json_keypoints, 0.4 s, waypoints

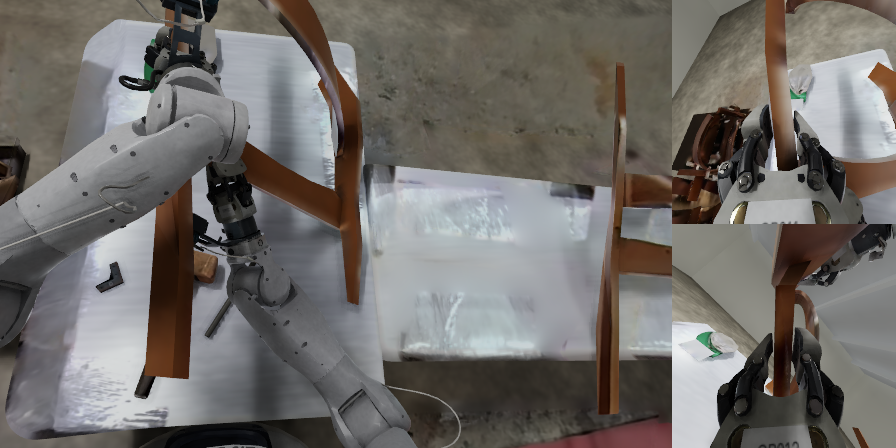R 589 70 291, 75 38 54, -18 -67 72, 26. L 693 136 428, 89 25 -38, 14 -94 -30, 29. Camera 148 8 951, 44 -20 -88, -2 -98 21
{"right": {"points": [498.5, 24.8, 226.2, 593.1, 85.2, 274.5, 585.0, 54.5, 307.2]}, "left": {"points": [586.7, 105.7, 473.4, 696.8, 112.8, 420.2, 690.2, 158.6, 434.9]}}

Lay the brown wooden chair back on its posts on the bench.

{"right": {"points": [497.7, 27.4, 219.8, 590.3, 78.7, 277.2, 586.7, 65.3, 291.6]}, "left": {"points": [586.5, 106.7, 474.7, 694.9, 127.3, 426.6, 692.2, 146.2, 432.6]}}
